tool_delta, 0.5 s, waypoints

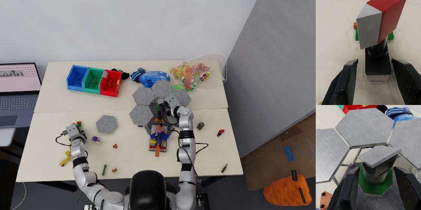R 37 912 488, -64 50 58, 67 1 74, 42. L -432 1071 390, -35 65 68, 89 0 46, 41. Camera 1102, 1 88 47, 100 -1 0

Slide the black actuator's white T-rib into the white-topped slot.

R502492466503503493499 L497501505501499502459
